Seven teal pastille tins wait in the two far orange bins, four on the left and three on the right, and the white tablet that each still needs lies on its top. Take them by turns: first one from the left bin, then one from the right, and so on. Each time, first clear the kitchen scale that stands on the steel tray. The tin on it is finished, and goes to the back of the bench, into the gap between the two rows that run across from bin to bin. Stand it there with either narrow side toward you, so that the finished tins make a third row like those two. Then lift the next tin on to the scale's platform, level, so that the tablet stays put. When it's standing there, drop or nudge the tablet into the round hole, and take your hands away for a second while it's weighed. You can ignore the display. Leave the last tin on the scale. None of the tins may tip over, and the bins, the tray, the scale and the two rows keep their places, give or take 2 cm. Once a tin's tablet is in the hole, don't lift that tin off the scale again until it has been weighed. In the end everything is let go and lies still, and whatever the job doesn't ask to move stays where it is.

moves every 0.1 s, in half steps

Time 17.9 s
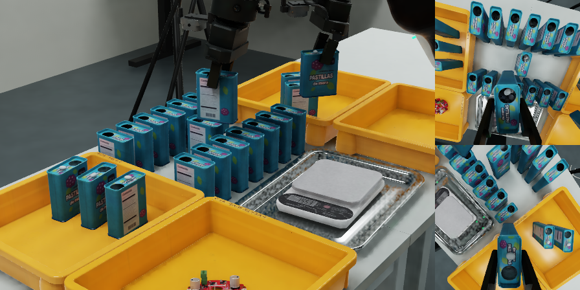C524 R559614621464593491476500597034e629521640 L500614585466593517546501589034e499535521

R498496449e494514501 L410542528500538500490
R500496450500496500490e492516501 L435570521500526500490
R502500448 L475604507498514498490
R500500450 L494620501
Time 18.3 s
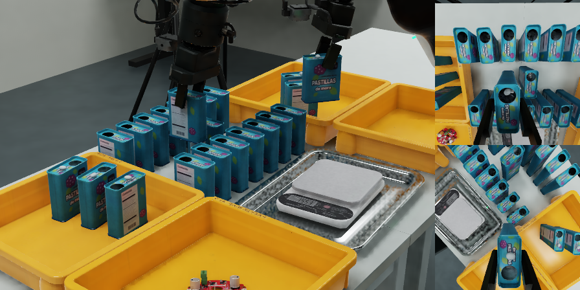C524 R559614611464593490475500597034e627524640 L488629589470593523560500580034e502543522

R500500450 L506612497
R500498450500496502490 L504592496
R500500450 L502558498e527544507
R502500450 L504534498e518530502
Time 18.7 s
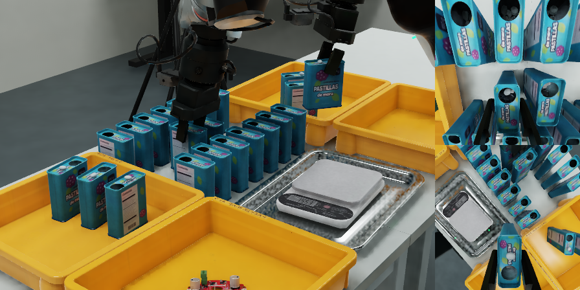C524 R558614601463593490474500597034e622526640 L488645588470593522560500580034e508553525

R502500446 L504514500
R501500442500496500490 L504506500
R501506422 L502502502502500500514
R501510402 L502502502502500500507
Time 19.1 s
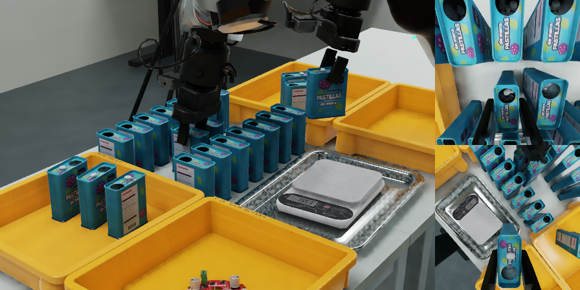C524 R558615588463593490474500597034e614532638 L489646588470593522560500580040e509554525

R503524388500494500490e421576469 L500484500
R501536385500492500490e419590454 L498466498
R504554400 L498444502
R505566424 L498432502
